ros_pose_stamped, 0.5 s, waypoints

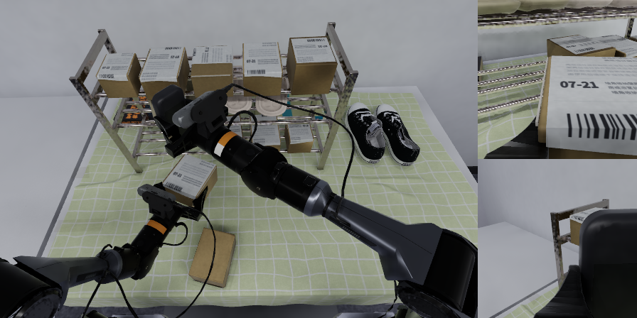R 359 147 398, 63 78 -2, 78 -63 -7, 62. L 331 160 161, 91 -39 -13, -40 -92 -1, 88. Camera -5 7 749, 58 3 -82, 0 -100 -3
right_pose: {position: {x: 0.3586, y: 0.1470, z: 0.3976}, orientation: {x: -0.654, y: -0.286, z: -0.621, w: 0.323}}
right_gripper: {position: 0.0621}
left_pose: {position: {x: 0.3307, y: 0.1596, z: 0.1613}, orientation: {x: 0.737, y: -0.155, z: 0.645, w: 0.130}}
left_gripper: {position: 0.0880}

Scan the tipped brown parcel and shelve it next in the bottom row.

right_pose: {position: {x: 0.3578, y: 0.1463, z: 0.4000}, orientation: {x: -0.655, y: -0.283, z: -0.624, w: 0.319}}
right_gripper: {position: 0.0210}
left_pose: {position: {x: 0.3325, y: 0.1600, z: 0.1673}, orientation: {x: 0.731, y: -0.151, z: 0.653, w: 0.131}}
left_gripper: {position: 0.0713}
